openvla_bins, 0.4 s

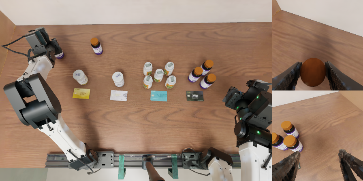R 420 8 638, 35 -51 79, 91 39 -15, 69. L -438 -233 816, -31 -48 82, 92 -39 11, 40. Camera 788, -2 -33 -94

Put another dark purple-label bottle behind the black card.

128 128 128 128 128 128 187 154 121 81 125 135 144 0
